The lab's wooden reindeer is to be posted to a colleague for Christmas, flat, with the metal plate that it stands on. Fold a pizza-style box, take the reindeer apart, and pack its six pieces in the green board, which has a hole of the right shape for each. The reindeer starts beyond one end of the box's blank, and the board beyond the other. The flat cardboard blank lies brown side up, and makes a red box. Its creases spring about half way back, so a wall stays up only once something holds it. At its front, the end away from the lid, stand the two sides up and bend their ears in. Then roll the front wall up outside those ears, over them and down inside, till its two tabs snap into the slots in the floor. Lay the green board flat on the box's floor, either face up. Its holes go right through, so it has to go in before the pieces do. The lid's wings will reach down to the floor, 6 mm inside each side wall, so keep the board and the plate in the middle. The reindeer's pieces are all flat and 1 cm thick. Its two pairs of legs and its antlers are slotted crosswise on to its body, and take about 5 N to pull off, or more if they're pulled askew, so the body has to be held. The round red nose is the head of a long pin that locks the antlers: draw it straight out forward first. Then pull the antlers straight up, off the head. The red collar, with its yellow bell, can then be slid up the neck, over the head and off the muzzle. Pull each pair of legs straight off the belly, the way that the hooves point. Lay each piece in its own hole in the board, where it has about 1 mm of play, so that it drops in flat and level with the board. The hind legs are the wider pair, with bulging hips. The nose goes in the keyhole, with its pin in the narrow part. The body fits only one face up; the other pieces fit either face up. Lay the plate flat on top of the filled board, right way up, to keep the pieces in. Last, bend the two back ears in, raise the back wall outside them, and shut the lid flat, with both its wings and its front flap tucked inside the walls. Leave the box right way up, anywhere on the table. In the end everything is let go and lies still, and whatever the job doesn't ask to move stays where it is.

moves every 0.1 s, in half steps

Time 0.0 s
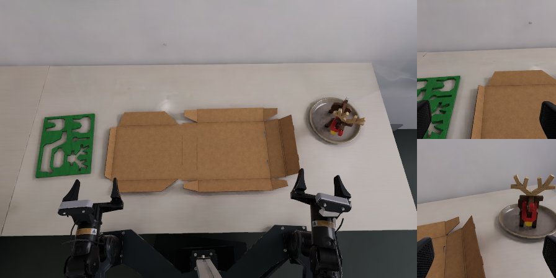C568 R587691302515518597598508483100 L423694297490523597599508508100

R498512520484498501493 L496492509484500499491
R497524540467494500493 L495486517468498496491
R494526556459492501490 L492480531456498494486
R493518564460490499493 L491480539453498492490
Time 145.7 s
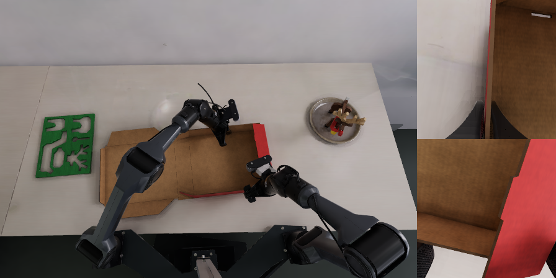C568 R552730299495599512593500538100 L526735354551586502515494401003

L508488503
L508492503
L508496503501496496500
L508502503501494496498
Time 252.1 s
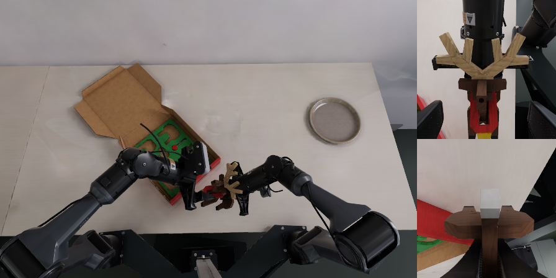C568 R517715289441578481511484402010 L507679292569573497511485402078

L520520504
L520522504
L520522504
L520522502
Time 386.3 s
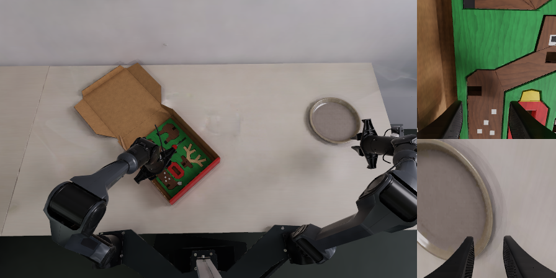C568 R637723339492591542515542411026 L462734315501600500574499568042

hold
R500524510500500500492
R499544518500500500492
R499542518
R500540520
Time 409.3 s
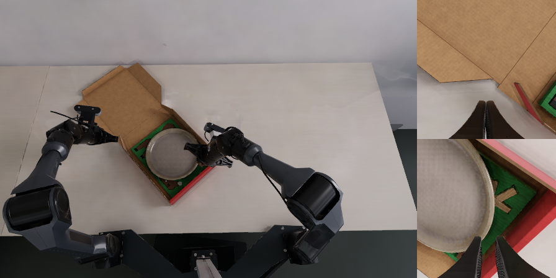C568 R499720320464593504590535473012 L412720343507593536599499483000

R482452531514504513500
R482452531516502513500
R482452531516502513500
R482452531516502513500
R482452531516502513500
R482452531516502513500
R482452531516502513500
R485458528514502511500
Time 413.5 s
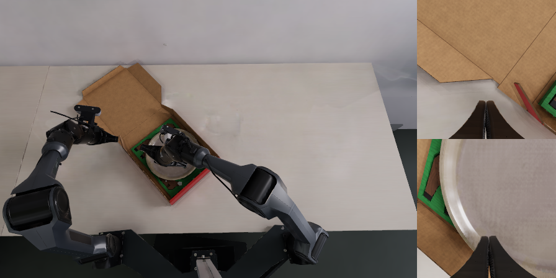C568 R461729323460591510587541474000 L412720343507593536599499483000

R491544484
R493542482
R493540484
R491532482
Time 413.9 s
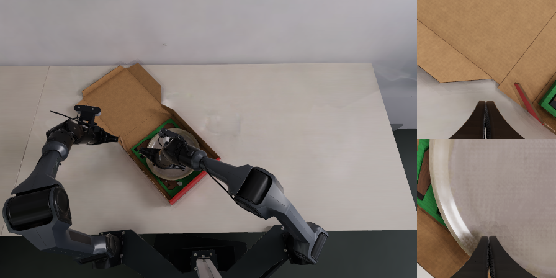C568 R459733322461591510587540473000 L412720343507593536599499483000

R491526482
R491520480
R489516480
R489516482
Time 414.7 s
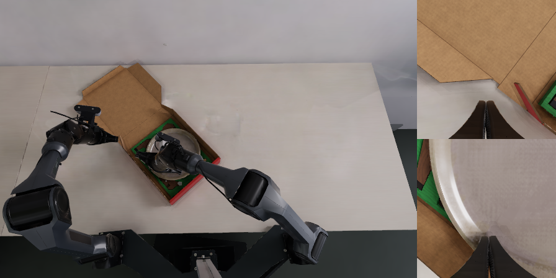C568 R456734319461591510587541473000 L412720343507593536599499483000

R501516492
R501518492
R501518492
R501516492
R502516490
R502516490
R504518491
R502516490
R502516490
R504518491
R501512494
R501506496500500498500
R499506494
R500510490
R496510487
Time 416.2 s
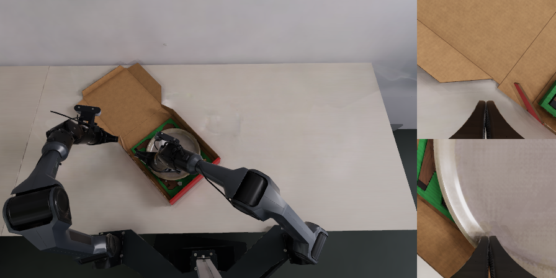C568 R456733319460591511587541473000 L412720343507593536599499483000

R495510485
R493510484
R493510484
R496512487
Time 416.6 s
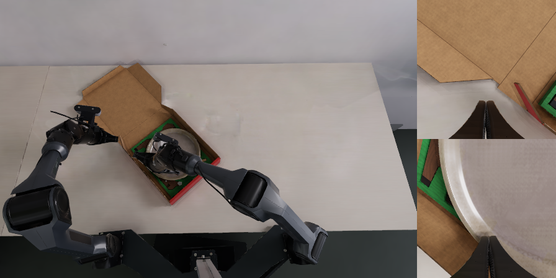C568 R455732318460591511587542473000 L412720343507593536599499483000

R500514488
R502516490
R502516490
R502516490
R502516490
R502516490
R502516490
R502514490
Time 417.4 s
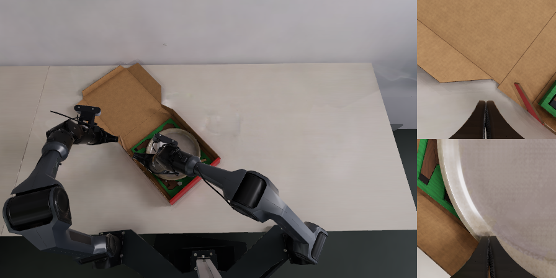C568 R454733318460591511587541473000 L412720343507593536599499483000

R501510494
R501510494
R501510494
R501508494
R501508494
R501508494
R501508492
R501508492
R501508494
R501508494
R509510497
R516510503
R523512508
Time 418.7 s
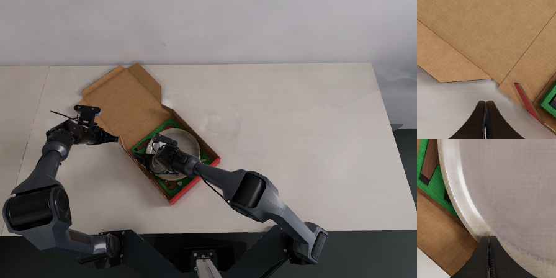C568 R454733318460591512587542474000 L412720343507593536599499483000

R527512511497498495500
R528512511497498495500
R532512514497500493500
R536514517497500493500
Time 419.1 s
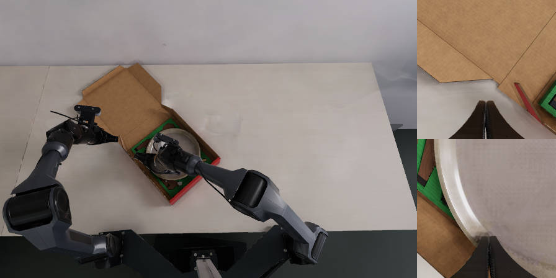C568 R456734319461591511588541475000 L412720343507593536599499483000

R532512516497500493500
R524508512
R519508509
R515506505
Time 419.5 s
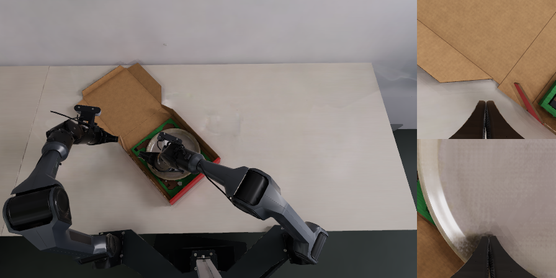C568 R459736320463592510589539475000 L412720343507593536599499483000

R511502506
R509500506
R507498505
R507498505
R507498505
R507498505
R507498507
R507498505
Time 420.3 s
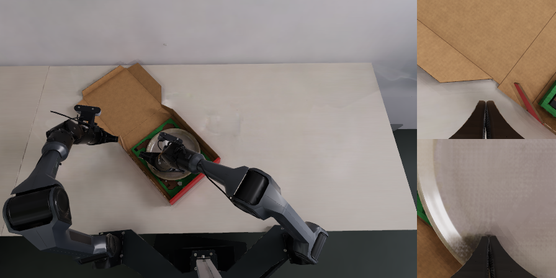C568 R459736320463592510589538475000 L412720343507593536599499483000

R507498505
R507498505
R507498505
R507498505
R502498500
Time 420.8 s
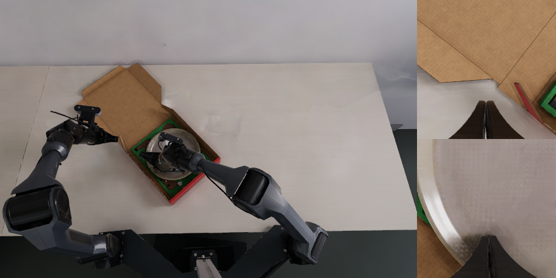C568 R460736320463592510589538475000 L412720343507593536599499483000

R494496497
R493496495
R491496492
R488496490
R486496489
R484496489
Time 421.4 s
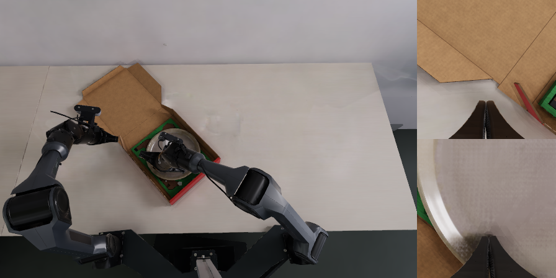C568 R459736320462592510588539474000 L412720343507593536599499483000

R484498487
R486500487
R490502488
R494502491
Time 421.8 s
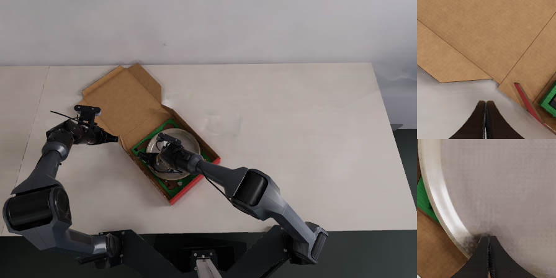C568 R458735319462592510588539474000 L412720343507593536599499483000

R495502493
R495502493
R495502493
R495502493
R495502493
R495502493
R495500493
R497500495
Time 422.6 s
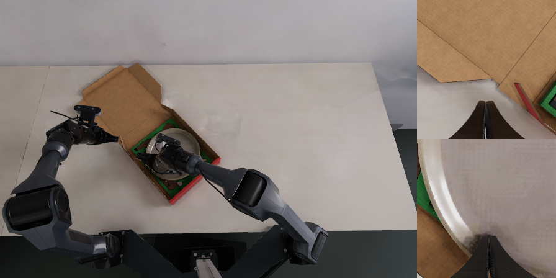C568 R457736318462592510588539474000 L412720343507593536599499483000

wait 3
R498502498
R495502495
R493500495
R493500493
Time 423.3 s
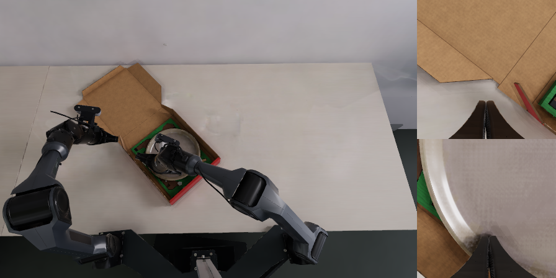C568 R457735318463592510588539474000 L412720343507593536599499483000

R492502490
R492502490
R494502491
R497502493
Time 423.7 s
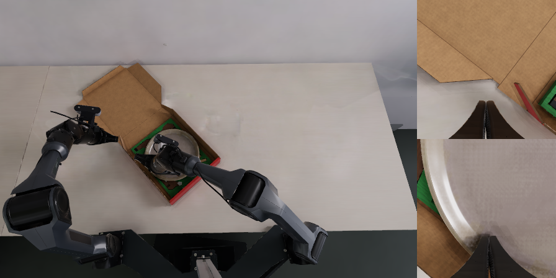C568 R456735318463592510588539474000 L412720343507593536599499483000

R497504493
R497504493
R497502493
R497504493
R497504493
R497502493
R497504493
R497504493
R497502493
R497502495
R497504493
R496504491
R494504491
R494504491
R494504491
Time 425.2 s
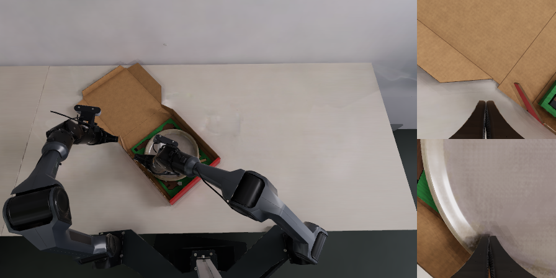C568 R455735317463592511588539474000 L412720343507593536599499483000

R502500498
R511496506
R521486510
R527478511
R539456511
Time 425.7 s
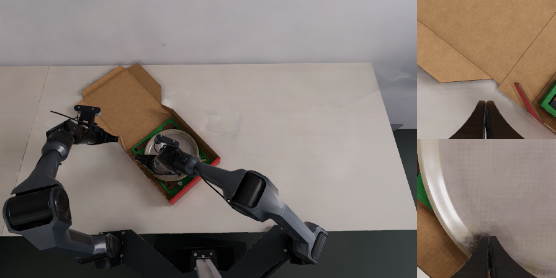C568 R457734317464593510589538475000 L412720343507593536599499483000

R543436512
R547422508
R548420506
R536446504
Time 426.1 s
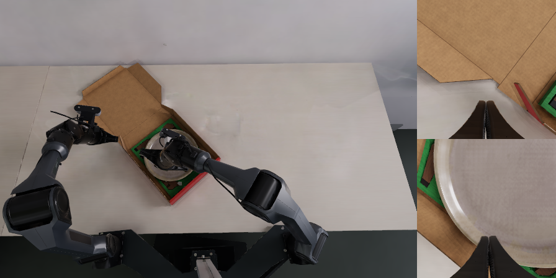C568 R463724319463592510589538475000 L412720343507593536599499483000

R522470504
R512488502
R510494502
R508492501
R508492503
R508492503
R508492503
R508492503
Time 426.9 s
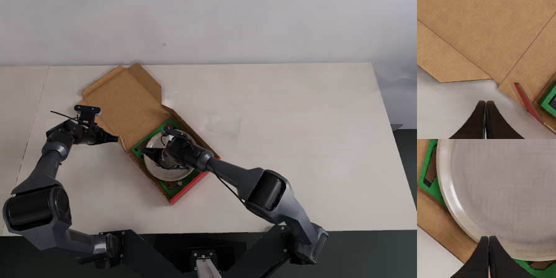C568 R465722319463592510589538475000 L412720343507593536599499483000

R508492503
R506492503
R502494500
hold
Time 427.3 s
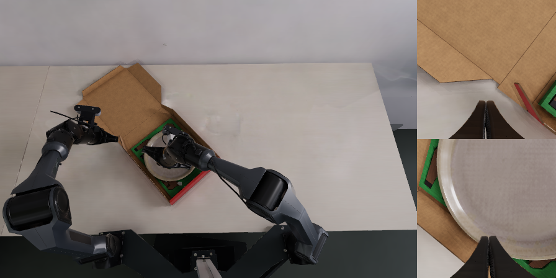C568 R465721319463592510589538475000 L412720343507593536599499483000

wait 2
R504472511506498503500 L522520492
R510446524513496504500 L544538483
R511438528515494505500 L550544481
R518450550527490507514 L543554489
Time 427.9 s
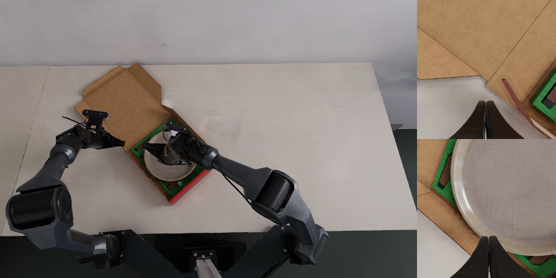C568 R467715321460591513588542478002 L417725341507593535598500482000

R525464567537486509509 L531562499
R530470581547484510511 L538548513
R532472583551482509505 L553528520
R533468577552482507511 L562510515
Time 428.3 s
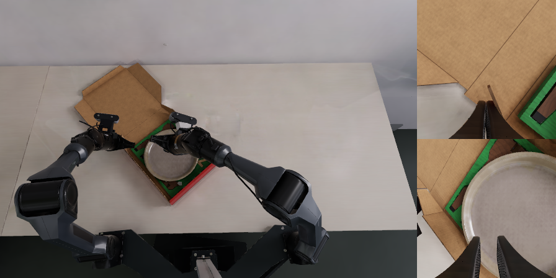C568 R472710332455585529587548495017 L424732342507593535599499483000

R534464573554480508508 L563502511
R535460565554480506512 L538474515
R536458561554480506509 L517450521
R533458553552482503512 L518442536
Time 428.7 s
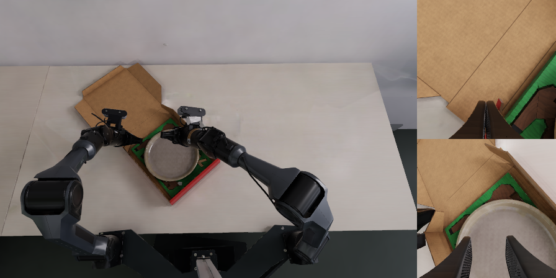C568 R479706341449574544586549517033 L430728346507593536599499484000

R532458548551482501508 L528442550
R522466534538486501500 L527460541
R519468528535488500508 L539484542
R518468522533488500508 L549500543
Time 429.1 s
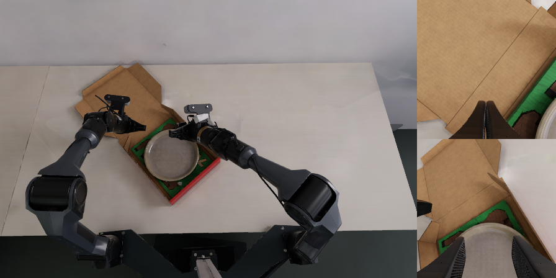C568 R484702346446565554584543532044 L435721355507593537599500484000

R520466522535488500500 L562504552
R515472519528490501500 L548504537
R515470517528490501508 L546502537
R518470513531490499508 L551502544
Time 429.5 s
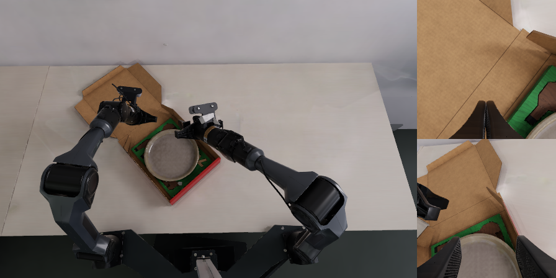C568 R488699348444558559583538542051 L443722363507593536599499483000

R520466514535488498500 L560502553
R514470511529490499500 L546502539
R513470508529492499508 L546502539
R517468507528492501508 L549502543
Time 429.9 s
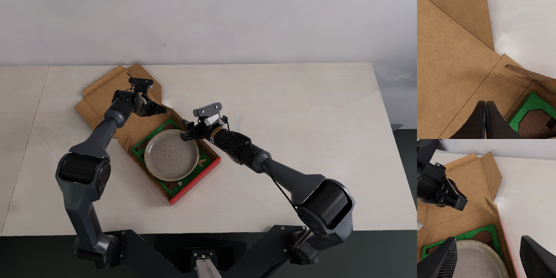C568 R491696349441551563581529552059 L452722372507593536599499483000

R521466508533492500500 L558502553
R515470507526492501500 L546502537
R518466503531490499508 L547510535
R522464500535490498508 L548516541
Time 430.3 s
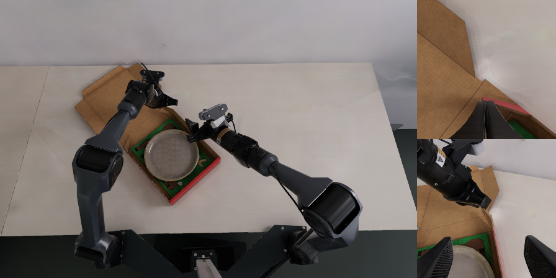C568 R495693350439543567579521558066 L460723380507593536599499483000

R522464500535490498500 L546518541
R525458494541488497509 L529540517
R530454491545486496509 L511560496
R520462491535488498500 L489550470
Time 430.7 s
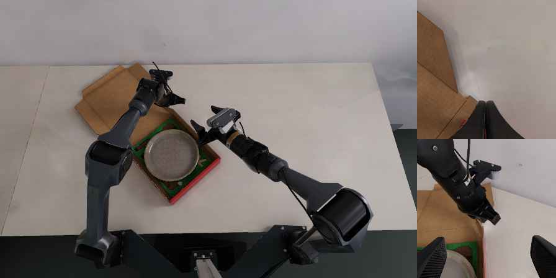C568 R501688349437531571576507565077 L465730382506594534599500483000

R507472495522492500500 L476530455
R496482499512496502500 L477508445
R496488499508498501500 L484496442
R496490501506498503500 L483472460
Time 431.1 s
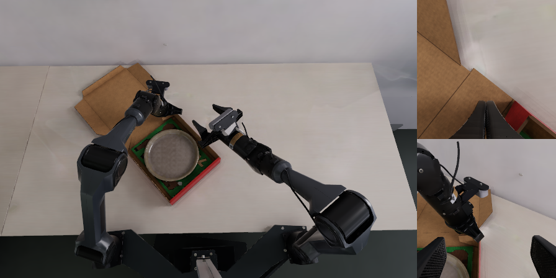C568 R502686348435528571574502567077 L462733374506594534599500483000

R496490499 L479448482
R496488501 L459434501503496494514
R496490501 L440430506504490489505
R496490501 L450448505502492488500
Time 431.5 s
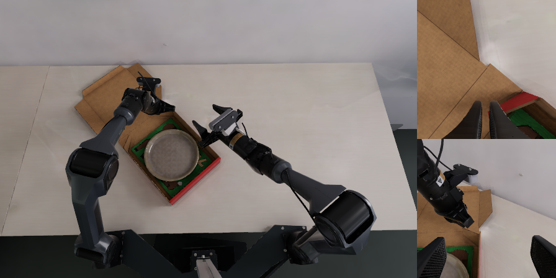C568 R502686348435528571574502567077 L455724374508593536599497487004

R496490501 L443468500504486480504
R496488501 L434484492503480474510
R496490501 L449490491502484478506
R496492501 L438488497505480474511
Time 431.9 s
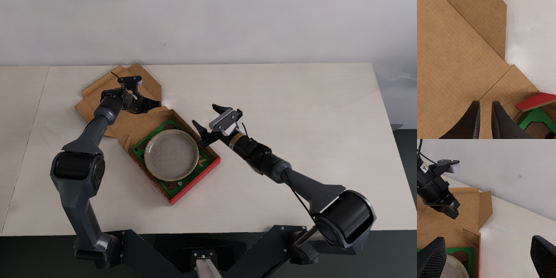C568 R501686348435527571574502567077 L445723373516592537599484497013

R498492502 L431486498507478471510
R498494502 L448486497506484477505
R498494502 L440484497507480475511
R496494499 L429484498507478473511
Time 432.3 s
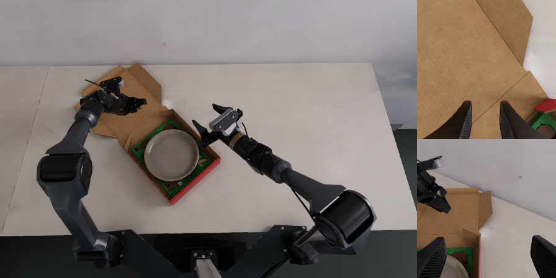C568 R501686348435527571574502567077 L435722373524588541595470508028

R496494499 L448486497506482477505
R496494499 L438486497507480475511
R496494499 L430486494505478472510
R496494499 L450488493504484476505
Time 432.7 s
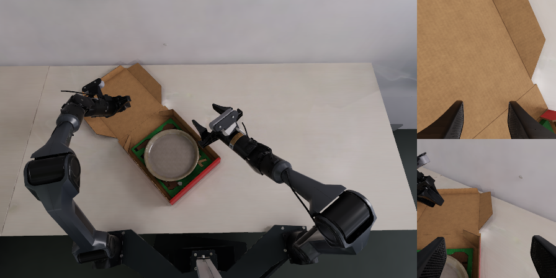C568 R501686348435527571574502567077 L424720373531582548588456519040

R496496499 L443488492503482474511
R496496499 L437490489503480470511
R498496500 L455494490503486474506
R498496500 L447498489501484472511
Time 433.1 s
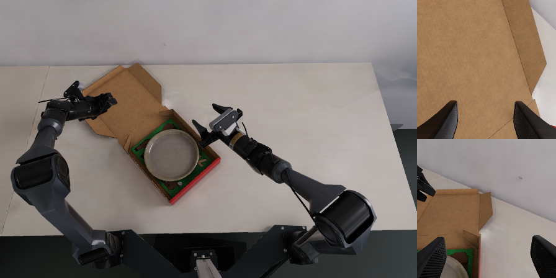C568 R501686348435527571574502567077 L413718373535576554578444528053

R498496500 L439498487502480468510
R498496500 L457498488501486474505
R496496499 L446494492503484472511
R498496500 L436492493504480468511
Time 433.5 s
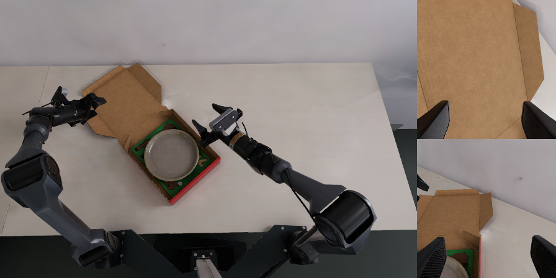C568 R501685348435526571574502567077 L403718372539571559566434536068

L454490496503486472505
L444488494505484472510
L436486495506480468510
L454488496505486472506
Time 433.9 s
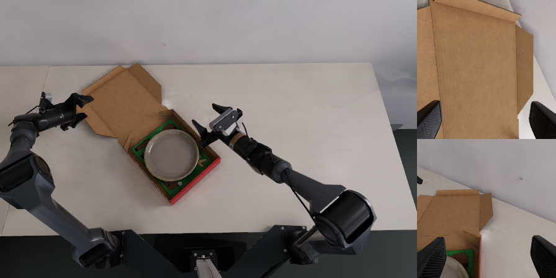C568 R501685348435526571574502567077 L392718371542563565550424541080

L446488496503482470510
L442488496503480470509
L454488498503484472500
L467506500504488476500
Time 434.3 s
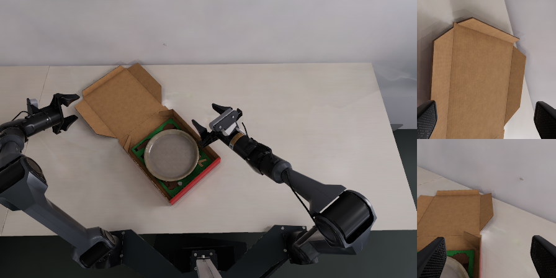C568 R501685348434526571574502568077 L382717371542557571534418545089

L477518502504492480500
L487524506503494484500
L499522506504498491500
L505516505505500495500
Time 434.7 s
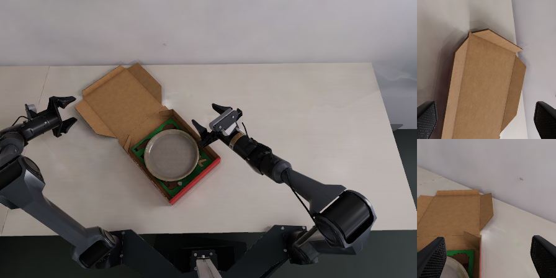C568 R501685348434526571574502568077 L379722371542554573526416547089

L509512506
L509514504
L510516502
L512518502
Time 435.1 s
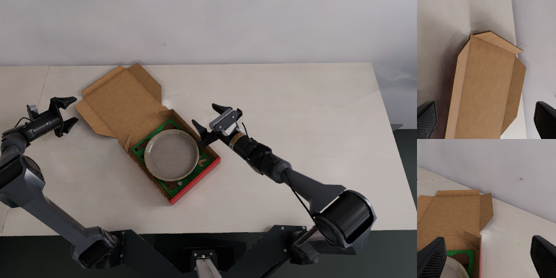C568 R501685348434526571574502568077 L379724372542552574525415546089

L512520502
L512514502
L512508502
L512502500
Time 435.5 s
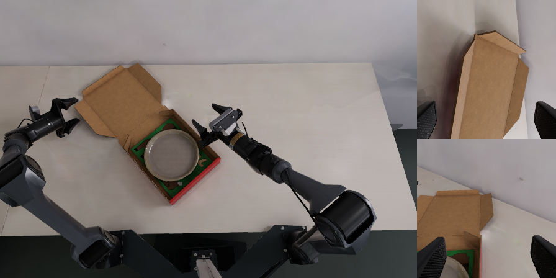C568 R501685348434526571574502568077 L379726372542552574525415546089

L510502500
L510502500
L510500500
L510500500
L510502500
L510502500
L510500500
L510500500
L510502500
L510502500
L510500500
L519512505
L530522512
L539522521
L544516526
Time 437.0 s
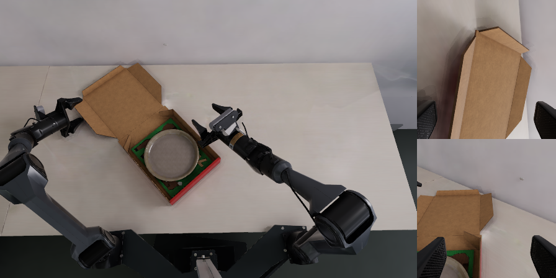C568 R501685348434526571574502568077 L382729375542552574525415546089

L544496524503506505500
L544480518506510511500
L542456503513518521500
L540434493519522530500
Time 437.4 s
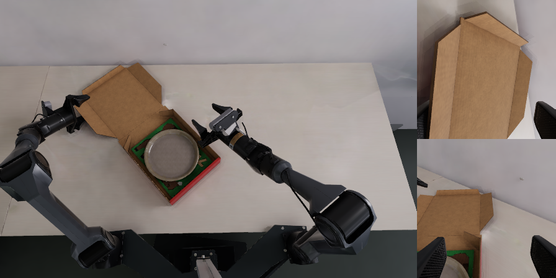C568 R501685348434526571574502568077 L388727377543553574533415542089

L537422484522526536500
L540420483524530539500
L543424475523532541500
L544430469523532541500
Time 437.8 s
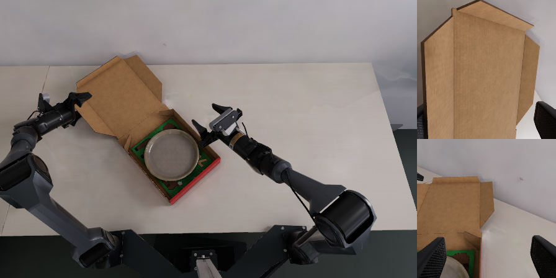C568 R501685348434526571574502568077 L393715374542553574555420526089

L545432465524532539492
L545436463522532538492
L548438460522532538494
L550438458522532538500
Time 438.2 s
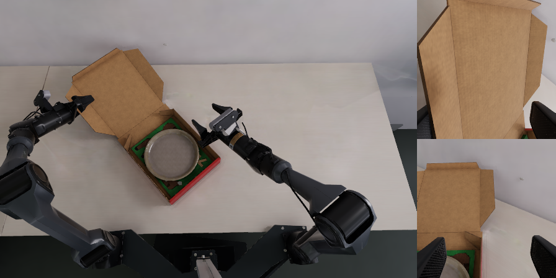C568 R501685348434526571574502568077 L398706368542554573573432508081

L553442453522534538495
L554446449522534538495
L557450445522534538491
L559452443522534538493
